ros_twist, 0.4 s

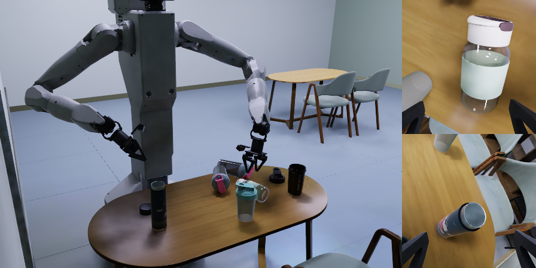R 460 -217 304, 61 54 -57, 79 -35 51, 88. L 516 312 149, 10 -25 -96, -35 90 -27, 88. Base. Head 0 64. Camera 1843 -679 932, -83 44 -34, 47 88 0

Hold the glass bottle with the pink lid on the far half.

right_twist: {linear: {x: 0.005, y: 0.002, z: 0.018}, angular: {x: 0.14, y: 0.03, z: -0.05}}
right_gripper: {position: 0.089}
left_twist: {linear: {x: -0.004, y: 0.031, z: 0.002}, angular: {x: 0.08, y: 0.04, z: -0.12}}
left_gripper: {position: 0.090}
cmd_vel: {linear: {x: 0.000, y: 0.000}, angular: {z: 0.000}}
head: {pan: 0.00, tilt: 0.00}
